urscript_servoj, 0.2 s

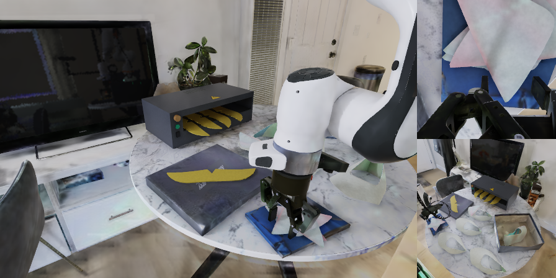R joints 26 28 6 -146 -34 175 -19, 329 261 30, 0 0 -100, -99 13 0, 55. Camera 144 627 445, 69 -56 -45, -64 -77 -2
servoj([0.4463, 0.4872, 0.0961, -2.5422, -0.5930, 3.0463, -0.3308])
rq_move(94)

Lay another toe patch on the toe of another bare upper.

servoj([0.4514, 0.5144, 0.0937, -2.5201, -0.5926, 3.0468, -0.3303])
rq_move(104)
